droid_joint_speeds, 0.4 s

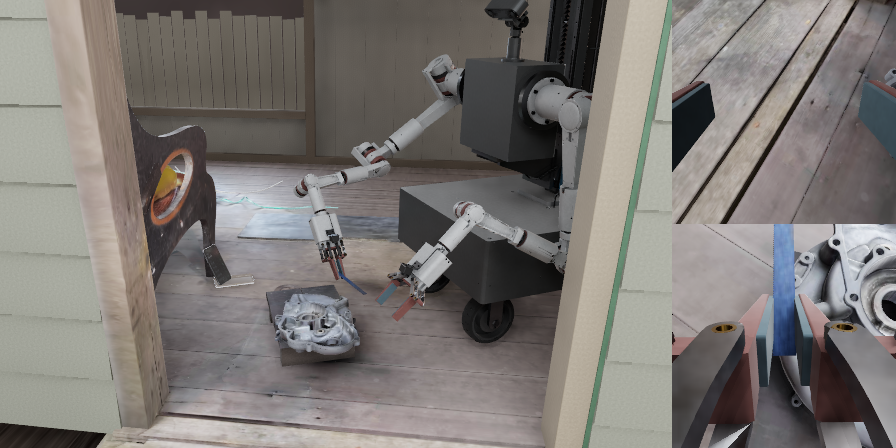R joints 144 -87 -124 -42 66 82 -80, 605 -10 222, -8 62 -78, 99 13 0, 11. L joints -87 -86 104 -122 10 73 -17, 642 408 313, 73 3 -68, 4 -100 0, 78. Torso joints 20. Base. Camera 1190 1566 1000, -32 -88 -34, -94 34 0

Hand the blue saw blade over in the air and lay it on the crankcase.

[0.00, 0.00, 0.00, 0.00, 0.00, 0.00, 0.00, 1.00, 0.00, 0.00, 0.00, 0.00, 0.00, 0.00, 0.00, 0.00, 0.000, 0.044, -0.020, 0.051]
